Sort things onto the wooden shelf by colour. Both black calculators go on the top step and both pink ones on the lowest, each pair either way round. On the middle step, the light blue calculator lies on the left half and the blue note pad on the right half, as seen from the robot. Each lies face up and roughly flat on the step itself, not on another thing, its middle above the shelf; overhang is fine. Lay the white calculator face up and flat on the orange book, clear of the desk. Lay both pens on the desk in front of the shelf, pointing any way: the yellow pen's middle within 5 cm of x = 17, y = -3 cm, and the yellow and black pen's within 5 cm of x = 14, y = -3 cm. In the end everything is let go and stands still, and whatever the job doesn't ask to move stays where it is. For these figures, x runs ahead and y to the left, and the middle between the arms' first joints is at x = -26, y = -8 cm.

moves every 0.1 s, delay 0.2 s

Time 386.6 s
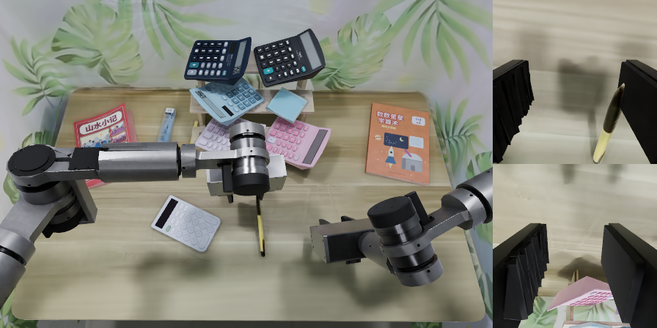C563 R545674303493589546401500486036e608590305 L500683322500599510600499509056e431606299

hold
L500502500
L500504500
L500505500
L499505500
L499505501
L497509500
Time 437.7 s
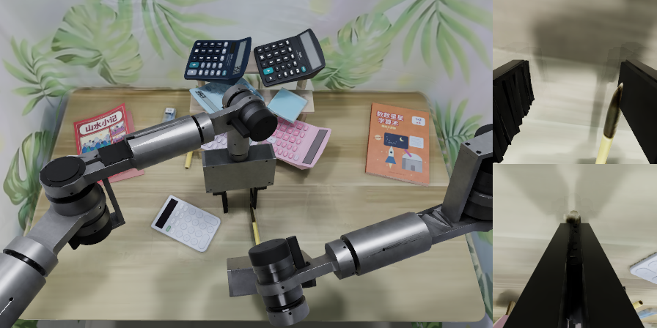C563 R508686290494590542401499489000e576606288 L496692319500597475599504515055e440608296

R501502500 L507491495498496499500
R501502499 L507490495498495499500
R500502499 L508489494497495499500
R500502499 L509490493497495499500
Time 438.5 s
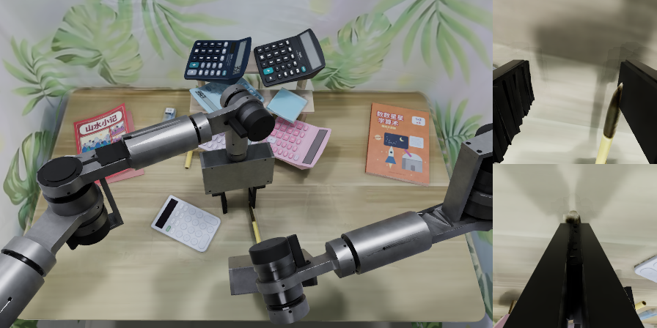C563 R509687291495590542401500489000e576606288 L496692319500597475598505520055e439609296

R500502498 L512492487495493499500
R499502498 L513492487495493498500
R499502498 L513492486495493498500
R499502498 L512492485495493498500
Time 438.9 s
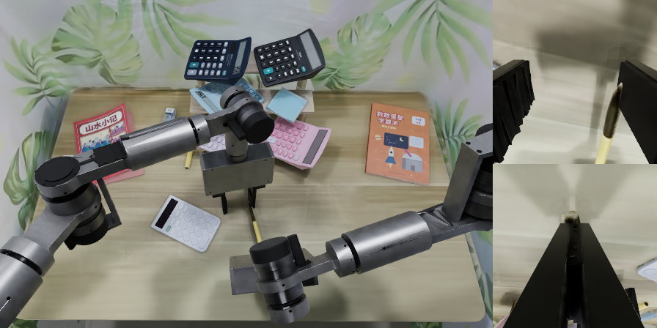C563 R510687291496590543401501489000e576606288 L496691319500597476597505523055e438609297

R499501499 L512492485494494497500
R499501499 L511493485494494497500
R499501498 L512493484494495498500
R499501498 L512493484494495498500
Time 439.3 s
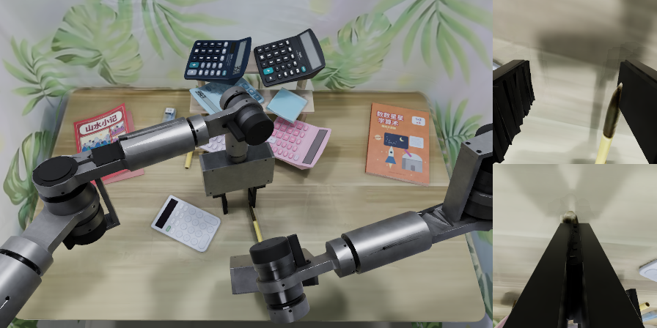C563 R510687291496590543401501489000e576606288 L496691319500597477597505524055e437609297

R499501498 L513493483494495497500
R499501498 L511493484494495497500
R499501499 L511494484493495497500
R499501499 L511494484493495498500
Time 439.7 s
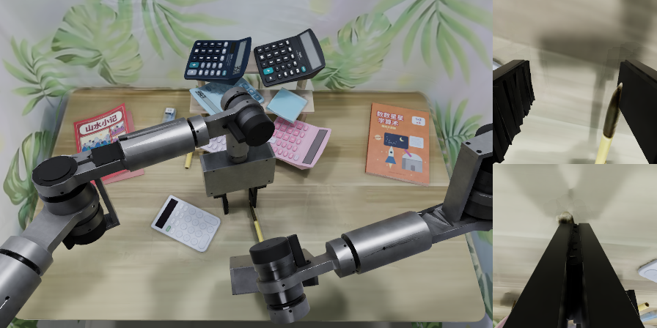C563 R510687291496590543401501489000e576606288 L496691319500598478597505525055e437609297

R499501498 L512494483493495497500
R499501498 L512494482494495497500
R499501498 L512494481494495497500
R499501499 L512494482493495497500
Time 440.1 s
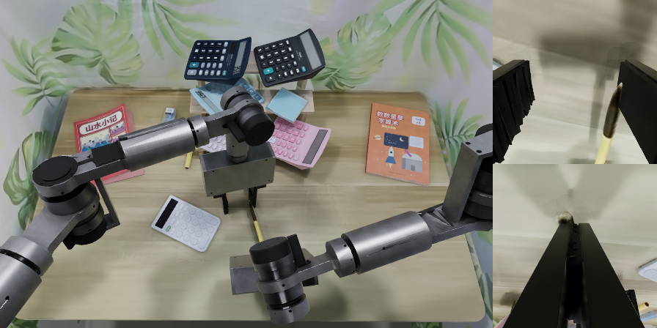C563 R510687291496590543401501489000e576606288 L496691319500598478597505525055e437609297

R499501499 L511494483493495498500
R499501499 L511494483493495497500
R499501499 L512494483493495497500
R499501498 L512494482493495497500
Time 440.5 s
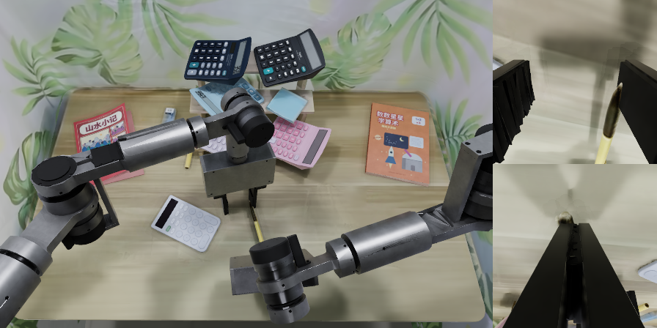C563 R510687291496590542401501489000e576607288 L496691319500598478597505525055e437609297

R499501498 L512494482493495497500
L511494483493495497500
L512494483493495497500
L512494482493495497500
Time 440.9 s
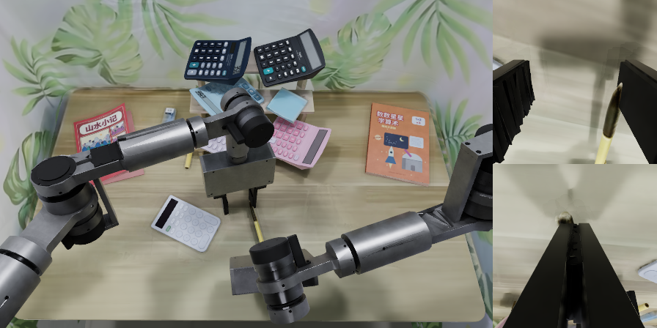C563 R510687291496590542401501489000e576607288 L496691319500598478597505525055e437609297

L512495481493495497500
L511495482493495497500
L511494483493495497500
L500500500500500500500
hold
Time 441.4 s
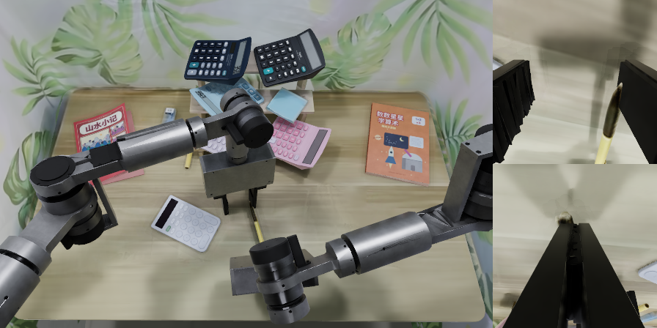C563 R510687291496591542401501489000e576607288 L496691319501598478597505525055e437609297

L502498499
L501498499
L500497499
L500497499
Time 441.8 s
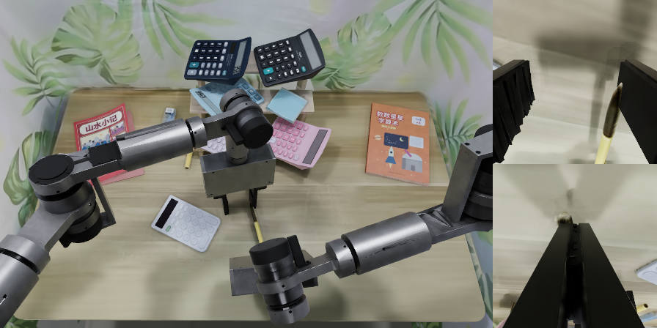C563 R510687290496591542401500489000e576607288 L496691319501598479597504524055e436609297

L501498499
L501498498
L500498498
L500498499
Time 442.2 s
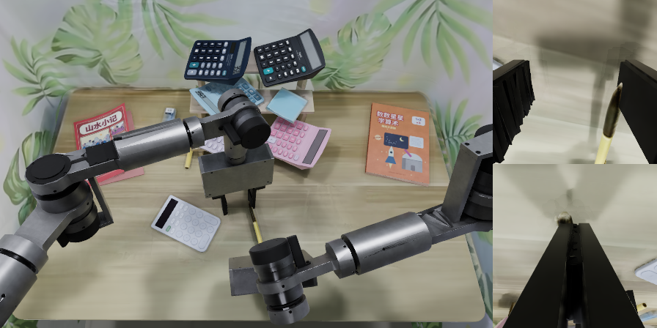C563 R509687290495591542401500489000e576607288 L496691318501598478597504525055e435609297

L501498499
L502498499
L502498499
L502498499
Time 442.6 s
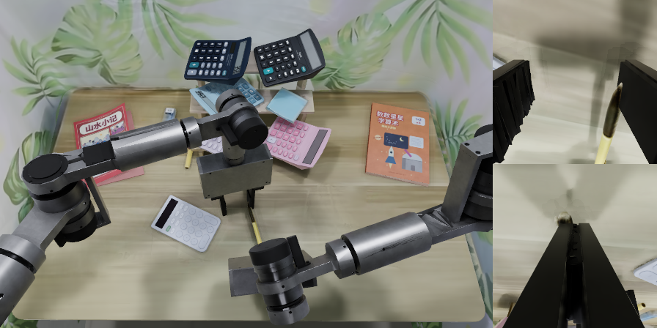C563 R509687290495591542401500489000e576607288 L495691318502598478597504525055e434609298

L502498499
L502498499
L503497500
L503497499
L502498499
L502498499
L502498499
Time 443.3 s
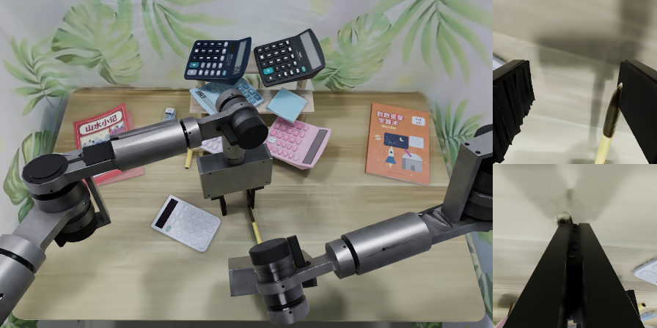C563 R509687290495591542401499489000e576607288 L495691318502598478597504525055e434609298

L502498500
L503498499
L503498499
L502498499
L502498499
L502498500
L502498499
L502498499
L502498499
L502498499
L503498499
L502498499
L502498499
R499501499 L502498500
L502498499
L503498499
L503498500
L502498499
L502497499
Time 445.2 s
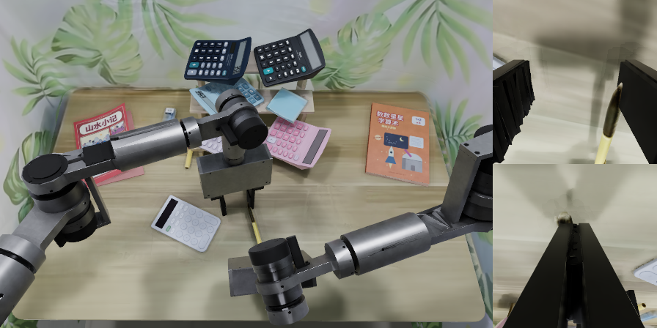C563 R509687290495591542401500489000e576607288 L495691318502598478597504525055e434609298

L502498499
L502498499
L503497499
R500501500 L503498499
L502498499
L502498499
L502498499
L502498499
L503498499
L503498499
L502498500
R500501499 L502498499
L502498499
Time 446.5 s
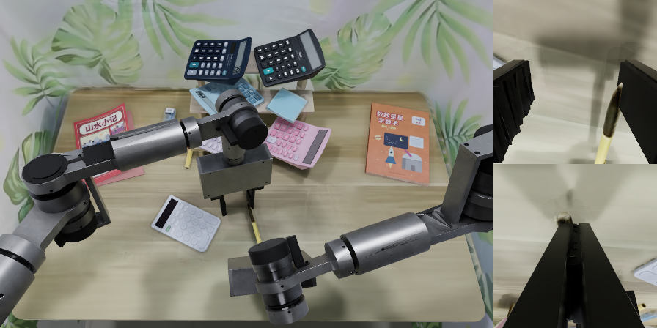C563 R509687290495591542401500489000e576607288 L495691318502598478597504525055e434609298

L503497499
L503498499
L502498499
L502498499
L502498499
L502498499
L503498499
L503498499
L502498499
L502498499
R500501499 L502498499
L502498499
L503498499
L503498499
L502498499
L502498499
L502498499
L502497499
R500501499 L502498500
L503498500
L503498499
L502498499
R500501499 L502498499
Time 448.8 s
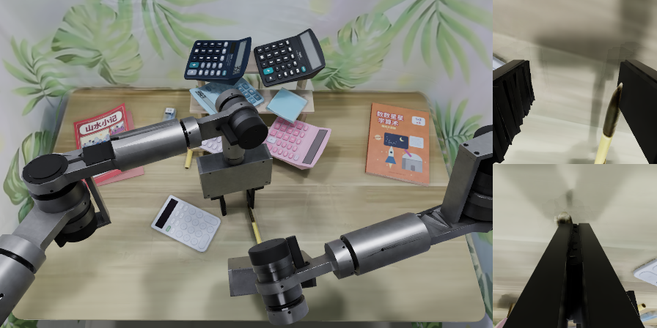C563 R509688290495591542401500489000e576607288 L495691318502598478597504525055e434609298

L502498499
L502497499
L503498499
L503498499
L502498499
R500501499 L502498499
R500501499 L502498499
L502498499
L502498499
R500501500 L503498499
L503498499
R500501499 L502498499
L502497500
L503497499
L503498499
L502498499
L502498499
L503498499
L503498499
L502498499
L502498499
L503498499
R500501499 L503498499
L502497499
L502497499
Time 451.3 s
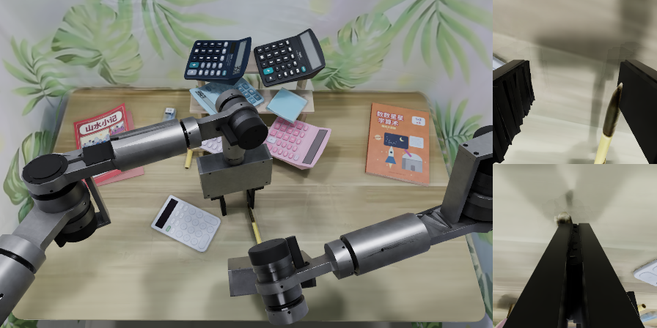C563 R509688290495591542401500489000e576607288 L495691318502598478597504525055e434609298

L502498499
L503498499
L503498499
L502498500
L502498499
L502498499
L503498499
R500501499 L503498499
L502497499
L502498499
L503498499
R499501499 L503498499
L502498500
L502497499
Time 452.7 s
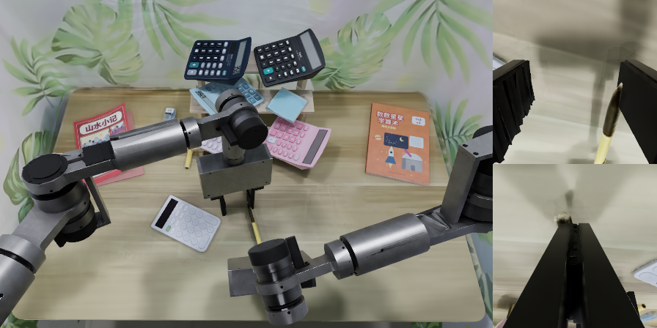C563 R509688290495591542401500489000e576607288 L495691318502598478597504525055e434609298

L502498499
L503498499
L503498499
L502498499
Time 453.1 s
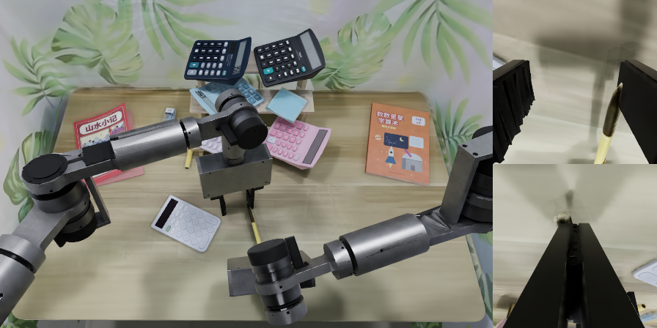C563 R509688290495591542401500489000e575607288 L495691318501598478597504525055e434609298

L502497499
L502498499
L503498499
L503498499
L503498499
L502497499
R500501499 L502497499
L503498500
L502498499
L502498499
L503498499
L503498499
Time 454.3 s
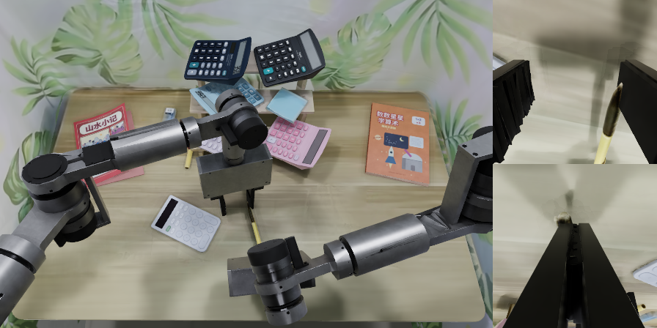C563 R509688290495591542401500489000e575607288 L495691318501598478597504525055e434609298

L502498500
L502498499
L503498499
R500501499 L502498499
L502497499
L503498499
L503498499
L502498499
L502498499
L502498499
R500502499 L503498499
L503498499
L502498499
L502498499
L502498499
L503497499
L503498500
L502498499
L502497499
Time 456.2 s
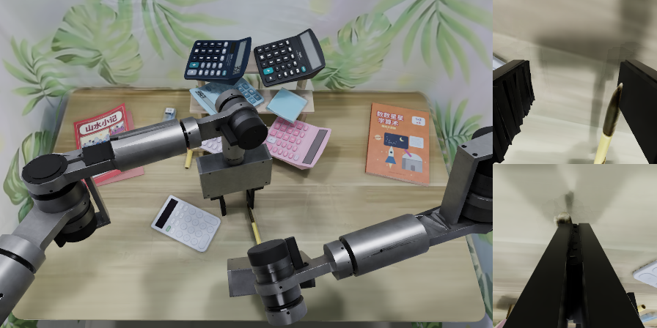C563 R509688290495591542401500489000e575607288 L495691318501598478597504525055e434609298

L503498499
L503498499
L502498499
L502498499
L503497499
L503497499
L502498499
L502498499
L503498499
L503498499
L503497499
L502498499
L502498500
L503497500
L503498499
L502498499
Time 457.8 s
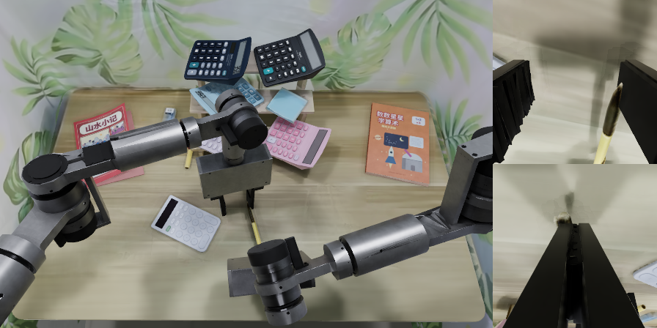C563 R509688290495591542401500489000e575607287 L495691318501598478597504525055e434609298

L502498499
L503498499
L503498499
L502498499
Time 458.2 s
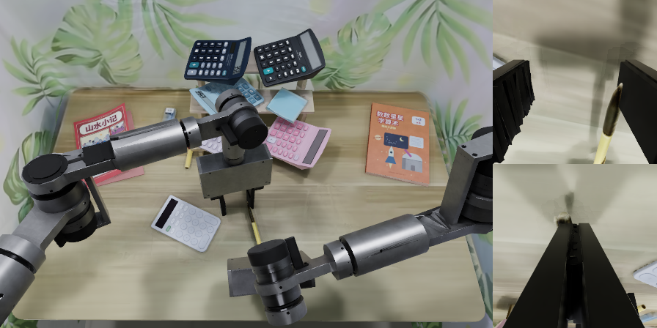C563 R509688290495591542401500489000e575607287 L495691318501598478597504525055e434609298

L502497499
L502498499
L503498499
L503498499
L502498499
L502498499
L502498500
L502498499
L503498499
L503498499
L502497499
L502497499
L502498499
L502498500
L503498499
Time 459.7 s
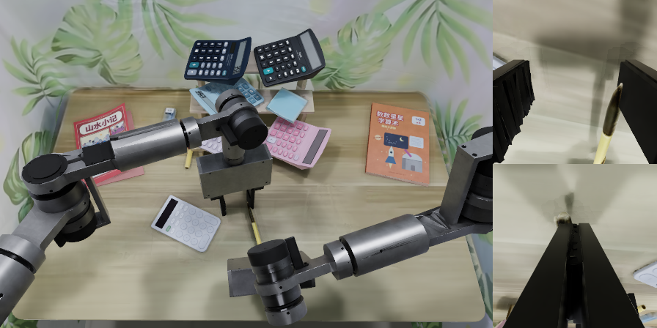C563 R509688290495591542401500489000e575607287 L495691318501598478597504525055e434609298

L503498499
L502498499
L502498499
L502498499
R499501499 L503498499
L503498500
L502498499
L502498499
L502498499
L502498499
L503498499
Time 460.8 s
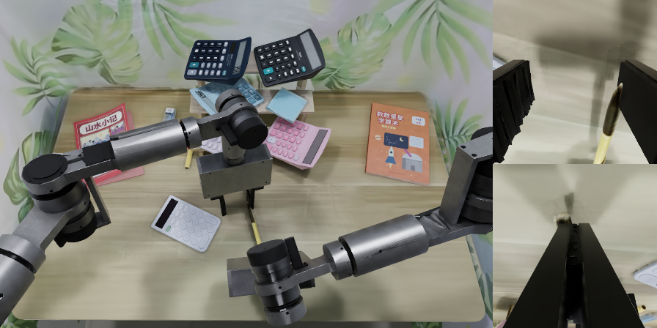C563 R509688290495591542401500489000e575607287 L495691318501598478597504525055e434609298

L503498499
L502497500
L502498500
L503498499
L502498499
L502498499
L503497499
L502498499
L502498499
L503498499
L503498499
L502498499
R500501499 L502498500
L502498499
R499501499 L503498499
L503498499
L502498499
L502497500
L502497499
L503498499
L503498499
L502498499
L502498499
L503498499
L503498499
L502498499
L502498500
L503498499
R500501499 L503498499
L502497500
L502497499
L503498499
L503498499
L502498499
L502498499
L502498499
L502498500
L503498499
L503498499
L502497500
R500501499 L502498499
L503498499
L503498499
L502498499
R500501499 L502498500
L503498499
R499501499 L502498499
L502498500
L503497499
L503498499
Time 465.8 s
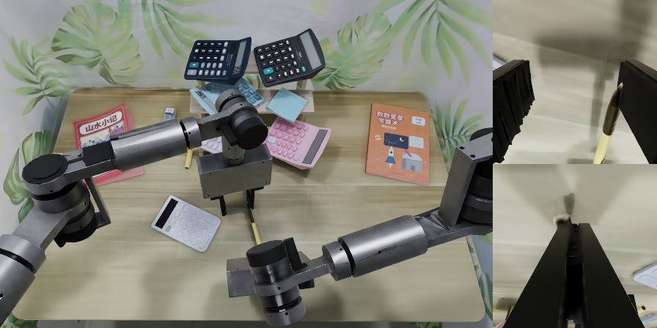C563 R508689290495591542401500489000e575607287 L495691318501598478597504525055e434609298

L502498499
L502497499
L503498499
L503498499
L502498499
L502498499
L503498499
L503498499
L502498499
L502498499
L503497500
L503498500
L503498499
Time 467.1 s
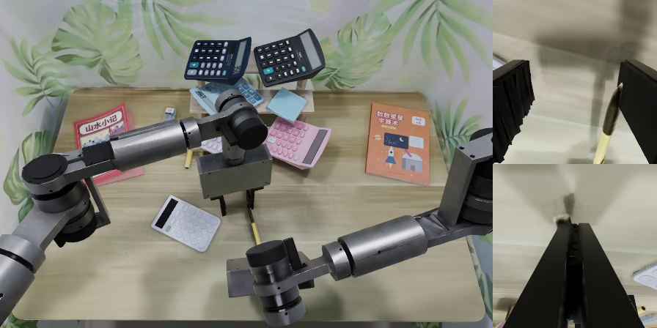C563 R508689290495591542401500489000e575607287 L495691318501598478597504525055e434609298

R500501499 L502497499
L502498499
L503498499
L503498499
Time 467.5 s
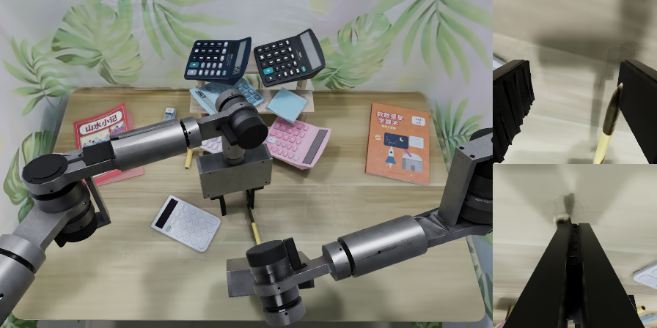C563 R508689290495591542401500489000e575607287 L495691318501598478597504525055e434609298

R501498499 L502498499
R502495499 L502498499
R502494499 L502498500
R501494500 L502498500
R502494502500496500500 L502498500
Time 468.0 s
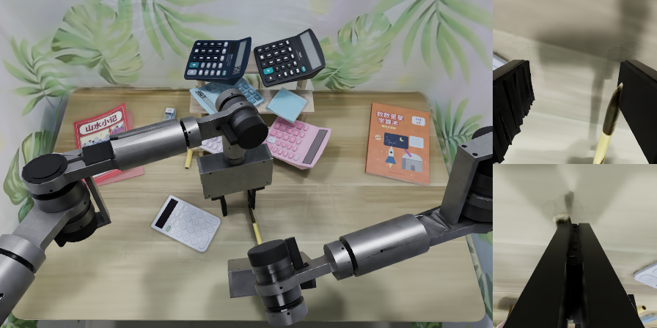C563 R509688290495591542401500489000e576607288 L496690318502597478597503525055e434609298

R503494503500492500500
R502496504500493500518
R501498503500495500518
R501499502500495500505
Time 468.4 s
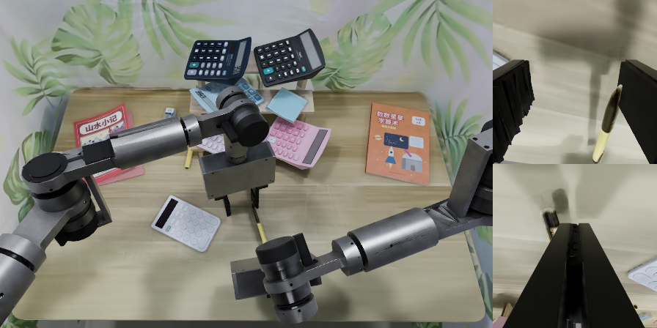C563 R510686289492591540402499482006e578606290 L498689317504597477596502528055e434608298

R501499502500496500500
hold
hold
hold
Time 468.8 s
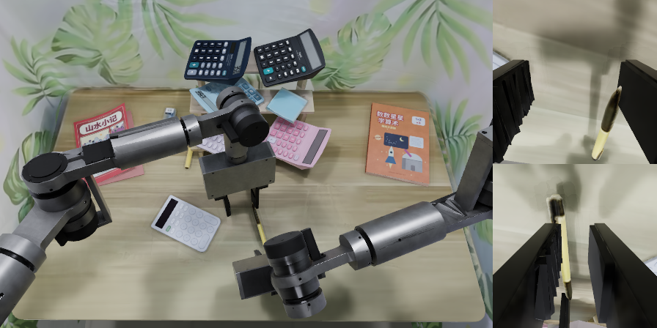C563 R510686290490591539403499476018e580605291 L498689317504597477596502527055e434608298

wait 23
R501500500500500500482
R502500499500500500482
R503500498
R503500498
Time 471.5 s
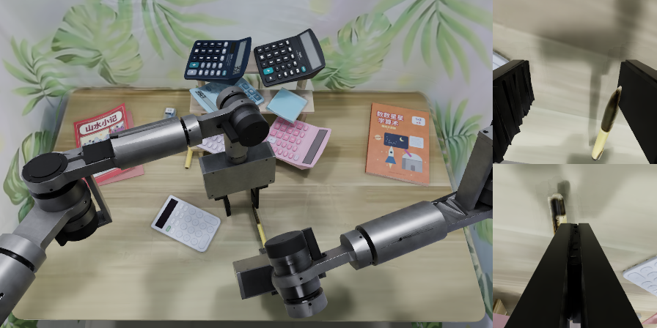C563 R510686290489591539403499476000e580605292 L498689317504597477596502527055e434608298

R502500499
R502500499
R502500499
R502500499
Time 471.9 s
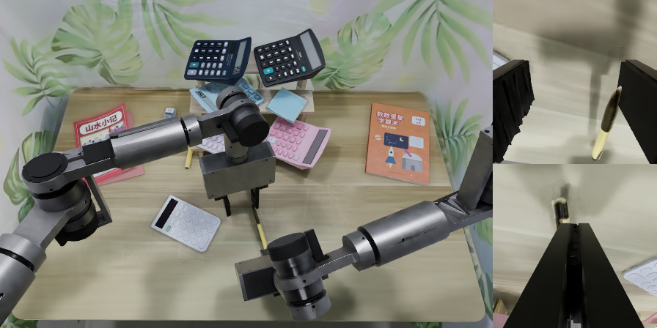C563 R511685289489591539403499475000e581604292 L498689317504597477596502527055e434608298

R502500499
R502500499
R502500499
R502500499
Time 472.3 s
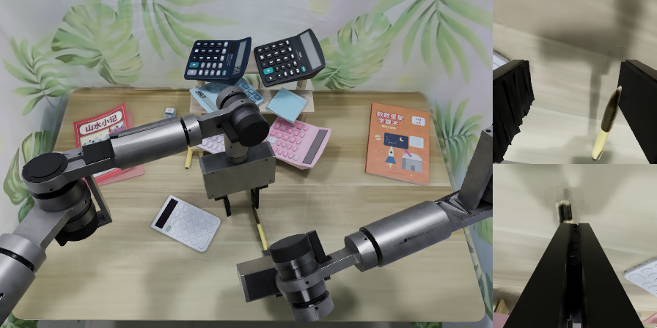C563 R512685289489591540403499475000e581604292 L498689317504597477596502527055e434608298

R501501500
R500502500
hold
R500501500
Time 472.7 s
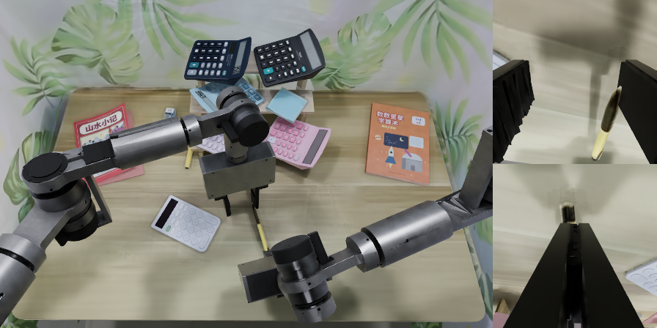C563 R512685289489591540403499475000e581604292 L498689317504597477596502527055e434608298

R500502500
Re502505499
hold
hold
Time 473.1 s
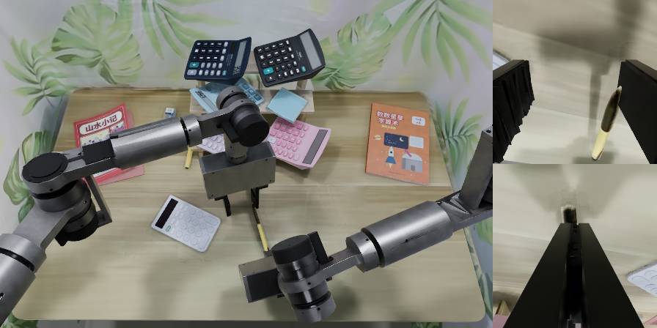C563 R513686289490591540403500475000e582605292 L498689317504597477596502527055e434608298

hold
hold
R501500500 L500500499499500500500
R502500500 L500500499498500499500
R503500501
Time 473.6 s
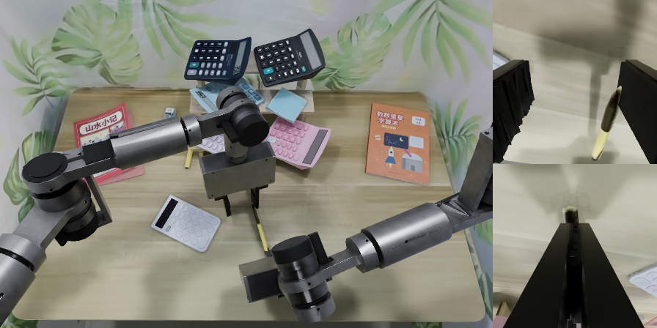C563 R513687289490591540403500475000e582606292 L498689317504597477596502527055e434608298

R503500501 L500500500498500500500
hold
L500499499498500499500
L500499500497500499500
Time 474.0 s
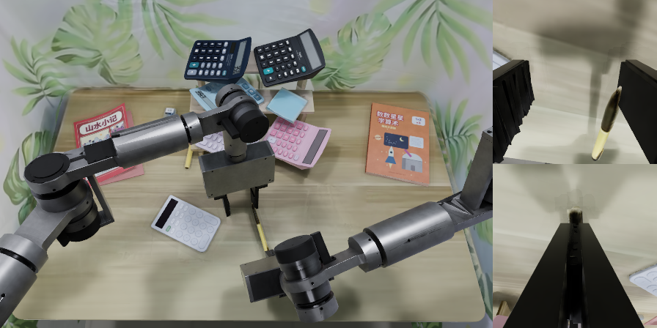C563 R513686289489591540403499475000e583606293 L497689317505597475596502527055e435608298

L500500500497500499500
L500499500497500499500
hold
hold
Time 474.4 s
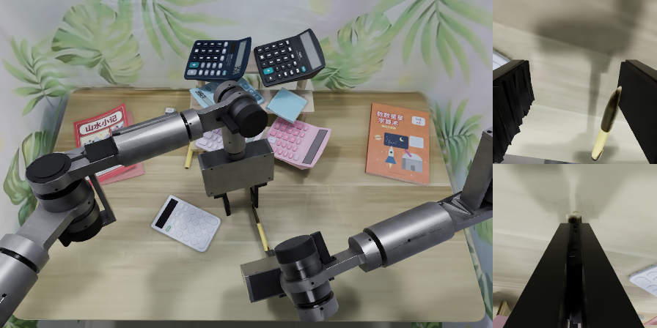C563 R514686289489591540403499475000e583606293 L497689317506596473596502527055e436608297

hold
hold
hold
hold
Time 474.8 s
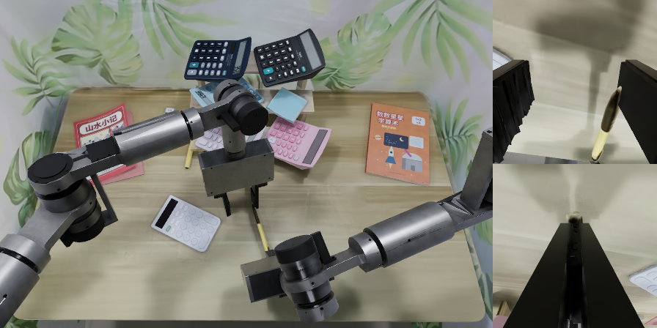C563 R514686289489591540403499475000e583606293 L498689317506596471596502527055e436608297

hold
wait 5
R500503499
R499504499
R499502499
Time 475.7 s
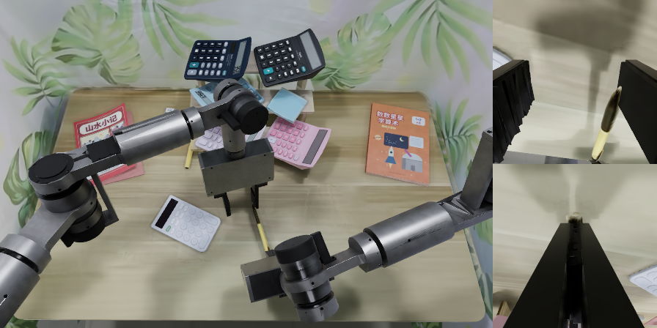C563 R514686289489591540403499475000e583606293 L498689317506596471596502527055e437608297

hold
R500501499
hold
R501501500
R501501499
R500501499
hold
R500501500
R500502499
hold
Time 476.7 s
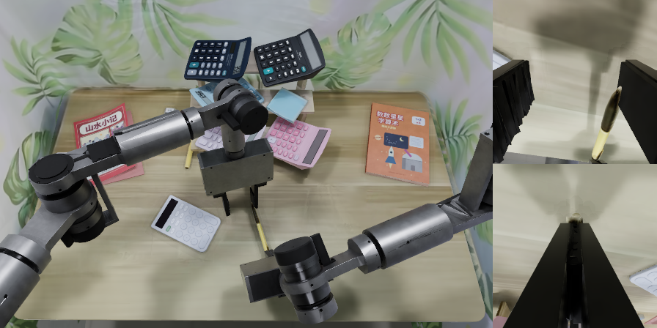C563 R513687289489591540403499476000e582606292 L497689318506596471596502527055e437608297

hold
hold
R501502499
R501502499
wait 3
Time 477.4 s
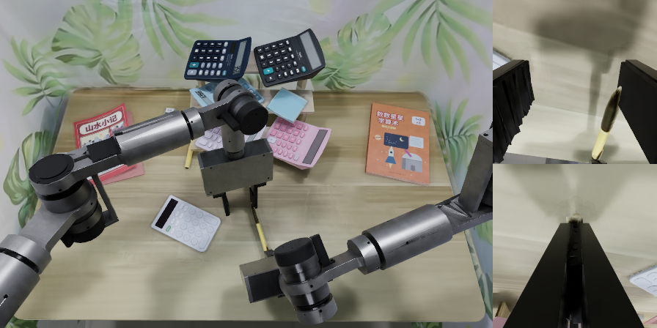C563 R513687289489591541403499476000e582607292 L497689318506596471596503527055e437608297

hold
hold
R500502499
R500502499
hold
hold
hold
hold
R501502499
R501502499
hold
hold
hold
hold
hold
hold
R501502499
R501502499
hold
hold
hold
hold
hold
hold
hold
hold
R500501499
R500501498
R501502498
R501502499
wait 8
R501501499
R501501499
R501502499
R501502499
hold
hold
hold
hold
hold
hold
hold
R500501498
R501501499
R501502499
R501502499
hold
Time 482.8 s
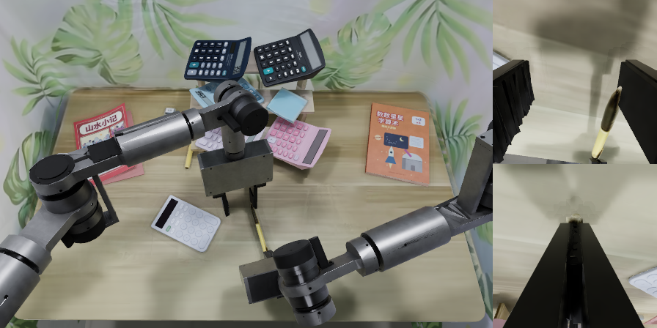C563 R513688289489591541403499476000e582607292 L497690318505596472596503526055e437608297

hold
hold
hold
hold
hold
hold
hold
hold
hold
hold
hold
hold
R501501499
R501501499
R501502499
R501502499
hold
hold
hold
hold
hold
hold
hold
hold
hold
R501501499
R500501498
R501502498
R501502499
hold
hold
hold
hold
hold
hold
hold
hold
hold
hold
hold
hold
hold
hold
R501501499
hold
R501502499
R501502499
hold
hold
hold
hold
hold
hold
hold
hold
hold
hold
hold
hold
hold
R501501499
R501501499
R501501499
R501502499
R501502498
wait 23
R500502499
R500502499
R501501499
hold
R501501499
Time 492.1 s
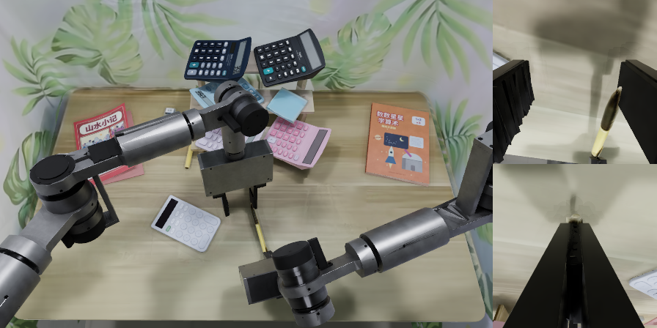C563 R512689289489591541403499476000e582608291 L497690317505596472596503526055e437608297

R501501498
R501501498
R501502499
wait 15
R501501499
hold
R501502499
R501502499
hold
hold
R501501499
hold
R501501498
R501501498
R501502499
R501502499
hold
hold
hold
hold
hold
hold
hold
hold
hold
hold
hold
hold
hold
hold
R501501499
R500501499
R500502499
R501502499
R501501498
R501501499
hold
R501501499
R501501498
R501501498
R501502499
R501502499
hold
hold
hold
hold
hold
hold
hold
hold
hold
hold
L500499499
L501499498
L501499498499500500500
L501499498
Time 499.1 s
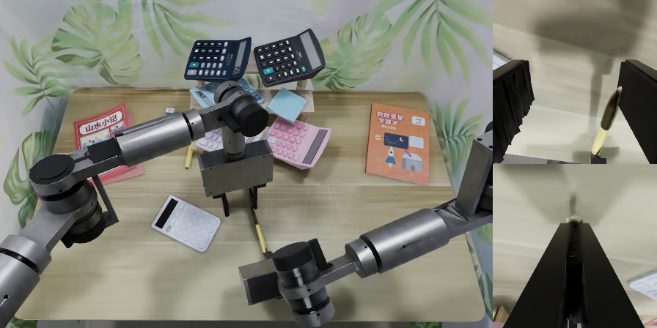C563 R512689289489591541403499475000e582608291 L497690317505596472596503526055e437608297

L501499498
L501499498499500499500
L502499498
L502499498
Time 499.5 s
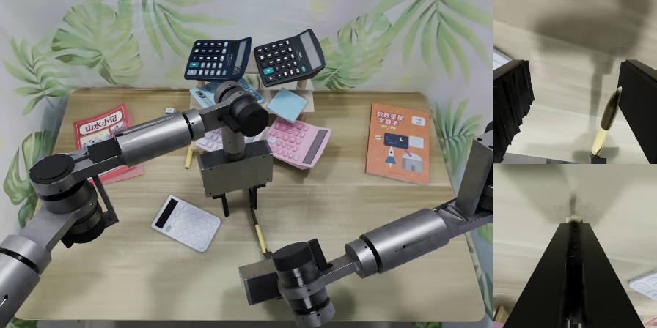C563 R512689289488591541403499475000e582608291 L496690317505596471596504527055e437608297

L501498497
L501498497499500500500
L502499498
L503498497499500499500
L502498497
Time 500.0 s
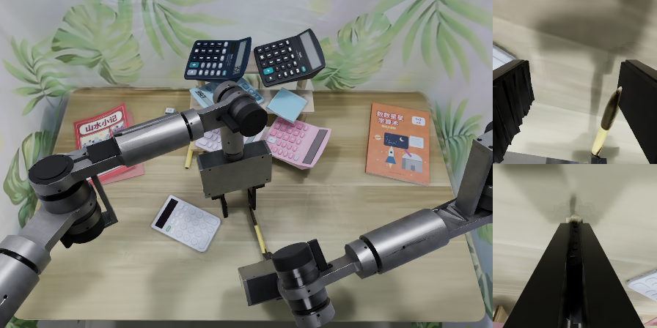C563 R512689288488591541403499475000e582608291 L496690317504595471596504528055e436609297

R501501499 L501499497
R501501500 L502498497498500499500
L502498498
R501501499 L503498497
